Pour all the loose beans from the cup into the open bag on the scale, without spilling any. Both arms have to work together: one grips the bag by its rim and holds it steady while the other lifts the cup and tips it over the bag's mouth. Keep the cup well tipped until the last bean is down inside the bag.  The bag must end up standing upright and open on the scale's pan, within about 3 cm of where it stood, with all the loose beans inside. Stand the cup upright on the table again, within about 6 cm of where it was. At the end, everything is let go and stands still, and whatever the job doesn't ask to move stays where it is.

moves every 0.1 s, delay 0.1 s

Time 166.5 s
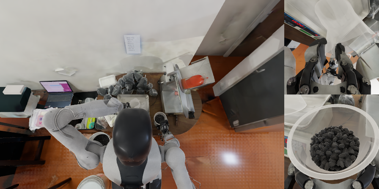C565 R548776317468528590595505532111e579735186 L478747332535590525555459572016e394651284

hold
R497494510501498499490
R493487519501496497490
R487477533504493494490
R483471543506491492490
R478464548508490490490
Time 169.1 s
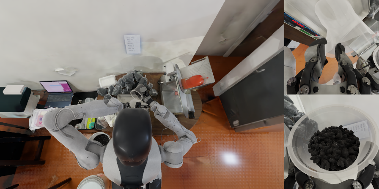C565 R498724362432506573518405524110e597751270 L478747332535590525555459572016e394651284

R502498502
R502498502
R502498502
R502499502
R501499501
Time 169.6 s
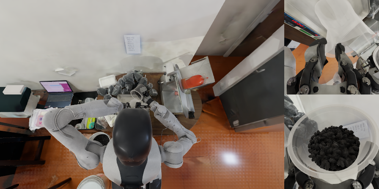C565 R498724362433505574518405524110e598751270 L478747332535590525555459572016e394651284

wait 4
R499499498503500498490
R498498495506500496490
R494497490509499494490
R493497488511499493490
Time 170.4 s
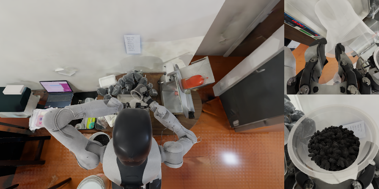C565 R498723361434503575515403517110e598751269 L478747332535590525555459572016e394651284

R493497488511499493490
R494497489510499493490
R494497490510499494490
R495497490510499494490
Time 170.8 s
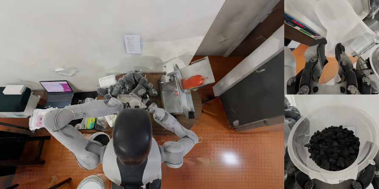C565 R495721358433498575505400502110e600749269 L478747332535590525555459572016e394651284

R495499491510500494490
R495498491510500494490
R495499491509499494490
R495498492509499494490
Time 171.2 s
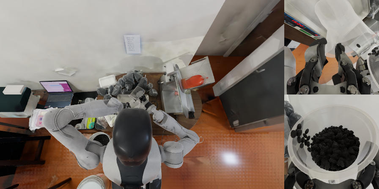C565 R494721354433493574496401487110e601748269 L478747332535590525555459572016e394651284

R495499493509500494490
R495498492510500494490
R496499493509499494490
R496499493508499495490
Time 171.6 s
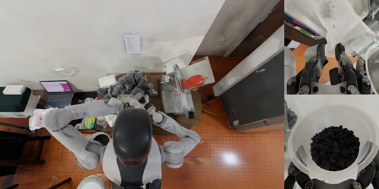C565 R492720352432489573488404474110e602747269 L478747332535590525555459572016e394651284

R498500496504500497490
R499501498
hold
hold
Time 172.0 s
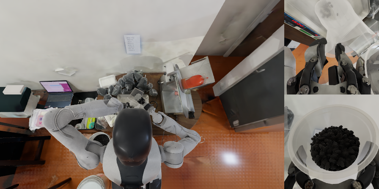C565 R491720350431487572484406468110e603746269 L478747332535590525555459572016e394651284

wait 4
R502501503496500503490
R504501507492500505490
R507501512488500508490
R509502515484501510490
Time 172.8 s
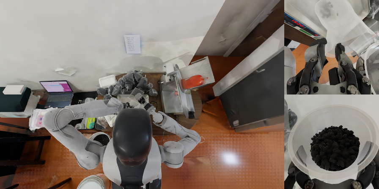C565 R493720353432491573491403479110e603747269 L478747332535590525555459572016e394651284

R512504519480501512490
R513503521477501515490
R516504523476503516490
R516505522476504517490
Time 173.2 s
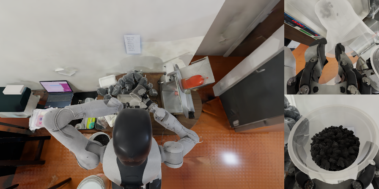C565 R497722359433500575508401507110e600749269 L478747332535590525555459572016e394651284

R517508522477506517490
R518509521477507517490
R520513515477508518490
R522516510478509519490
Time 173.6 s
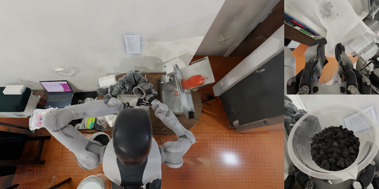C565 R504725368439511578533414538110e595754269 L478747332535590525555459572016e394651284

R526524496479510519490
R530530486479510520490e507508463
R532537472481510519490e514504446
R536542464483511517490
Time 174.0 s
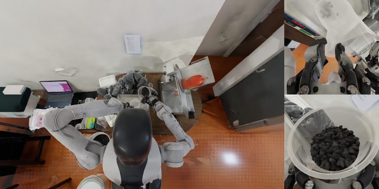C565 R516734366446518582561441553110e595758258 L478747332535590525555459572016e394651284

R534544457484510517490
R534544456485510516490
R533545456486510515490
R533545456486510515490
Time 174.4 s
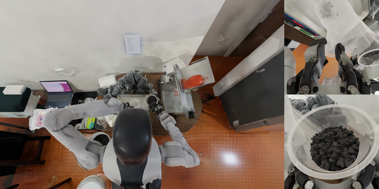C565 R530750350453523585580469552110e598755230 L478747332535590525555459572016e394651284

R532544453488511515490
R531542451489511514490
R526541446490511513490
R523538444492511511490
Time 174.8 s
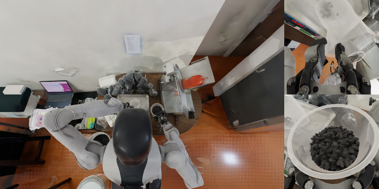C565 R542765332461526588591494542110e593744203 L478747332535590525555459572016e394651284

R519542447494510509490
R517547453494509508490
R509550470495506505490e491491490
R503548486498503502490e498509504
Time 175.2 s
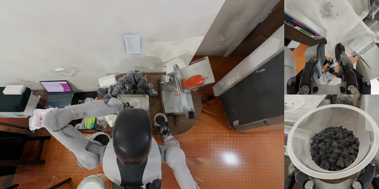C565 R549782314469528591595508530110e584732187 L478747332535590525555459572016e394651284

R500538496
R499530499
R499520500
R499515500
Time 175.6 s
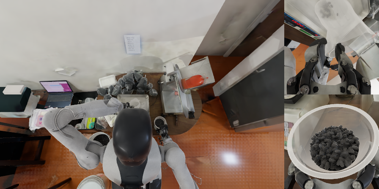C565 R550796312471529591596508528110e584736189 L478747332535590525555459572016e394651284

R499507500
R499502499
hold
hold
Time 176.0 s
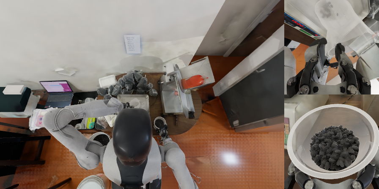C565 R550799312471529591596509528110e583738190 L478747332535590525555459572016e394651284

hold
hold
hold
hold
hold
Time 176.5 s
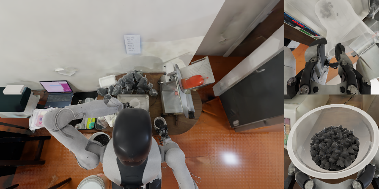C565 R550799312471528591596509528110e583738190 L478747332535590525555459572016e394651284

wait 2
R500500500500500500514 L500500500500500500531
R500500500500500500510 L500500500500500500531
R500500500500500500509 L500500500500500500526
L500500500500500500507
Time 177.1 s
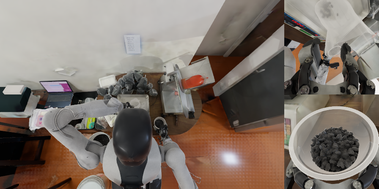C565 R550798312470528591596509528118e583737189 L478747332535590525555459572042e394651284

hold
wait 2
R503496491 L496490497
R506492481 L492480494
R511487470 L489468492
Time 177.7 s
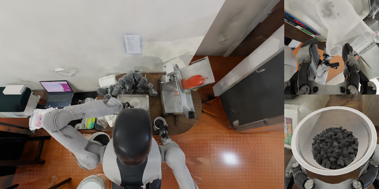C565 R550797310470528591596509528119e583735188 L477745331534591525555459573046e393651282

R513485464 L488462490
R512487467 L489464492
R510490472 L491469494
R506495484 L495483497
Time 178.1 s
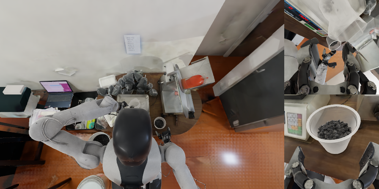C565 R554791298470528591595509528119e584722183 L472732328534591524555460573046e387649273

R502499494 L499493499
hold
hold
hold
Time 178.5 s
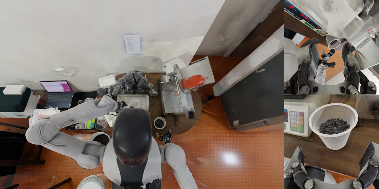C565 R555791295470528591596509528119e584718181 L472729327535590525555459573046e385648270

hold
hold
hold
hold
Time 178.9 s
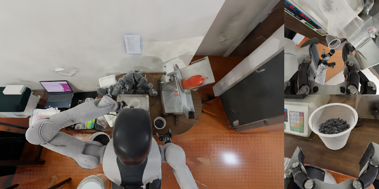C565 R555791295470528591596509528119e584718181 L472729327535590525555459572046e385648270

hold
hold
hold
hold
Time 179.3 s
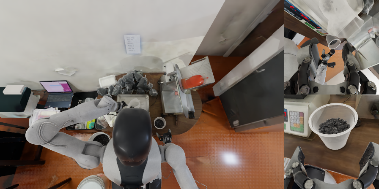C565 R555791295470528591596509528119e584718181 L472729327535590525555459572046e385648270

hold
hold
hold
hold
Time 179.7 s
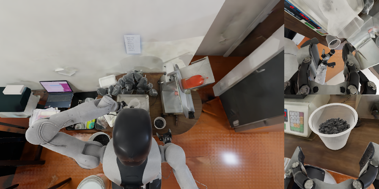C565 R555791295470528591596509528119e584718181 L472729327535590525555459572046e385648270

done
